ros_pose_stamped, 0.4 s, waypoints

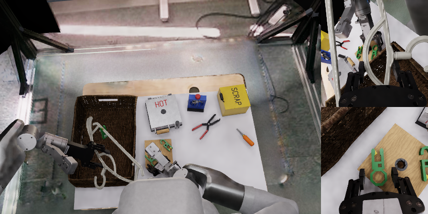R 295 22 55, 49 42 -76, 65 -76 0, 46. L 281 201 236, -21 -83 -51, -70 49 -51, 49. Camera 14 -5 1238, 41 -1 -91, -7 -100 -2
right_pose: {position: {x: 0.2955, y: 0.0223, z: 0.0545}, orientation: {x: -0.881, y: -0.324, z: -0.324, w: 0.120}}
right_gripper: {position: 0.0463}
left_pose: {position: {x: 0.2806, y: 0.2013, z: 0.2358}, orientation: {x: 0.292, y: -0.819, z: 0.410, w: 0.274}}
left_gripper: {position: 0.0485}

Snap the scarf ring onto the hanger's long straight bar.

right_pose: {position: {x: 0.2953, y: 0.0223, z: 0.0533}, orientation: {x: -0.881, y: -0.325, z: -0.323, w: 0.120}}
right_gripper: {position: 0.0419}
left_pose: {position: {x: 0.2806, y: 0.2012, z: 0.2357}, orientation: {x: 0.291, y: -0.820, z: 0.410, w: 0.274}}
left_gripper: {position: 0.0089}
